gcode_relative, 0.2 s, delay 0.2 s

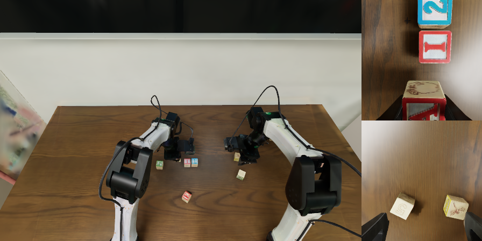R 346 -187 118, 0 25 -97, 100 0 0, 70. L 380 77 54, 2 -26 -97, -100 1 -2, 30. Camera -56 71 840, 64 -1 -77, -1 -100 1

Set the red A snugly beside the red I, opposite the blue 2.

T2 G91 G1 X-0.7 Y-0.8 Z-6.1 A0.0 B0.1 C0.2 S0.0
